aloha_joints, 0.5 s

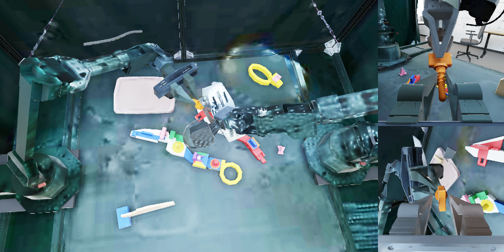R joints -2 -2 23 -53 43 -4, 130 -35 197, 56 50 -66, -57 -34 -75, 28. L joints 43 40 -8 -83 94 -62, 159 -12 175, -83 -56 -6, -56 82 7, 13. Camera -168 27 795, 37 -3 -93, -9 -100 -1
[0.759, 0.701, -0.144, -1.449, 1.642, -1.090, 0.24, -0.042, -0.029, 0.399, -0.923, 0.752, -0.077, 0.50]

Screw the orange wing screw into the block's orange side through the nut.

[0.759, 0.701, -0.144, -1.449, 1.642, -1.090, 0.00, -0.025, -0.024, 0.418, -0.987, 0.759, -0.008, 0.51]
